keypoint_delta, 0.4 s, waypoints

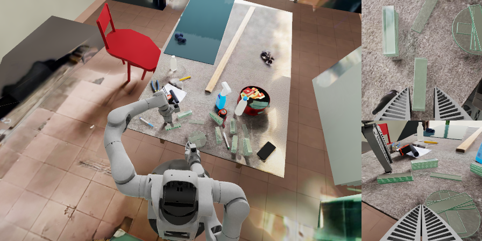R 80 1259 575, -11 53 84, 99 0 14, 0. L -50 1246 729, 16 98 7, 36 1 -93, 43. Camera 1323, 1 85 52, 100 -2 0

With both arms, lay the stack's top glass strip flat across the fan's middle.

R500500500 L515509516491501488495502499
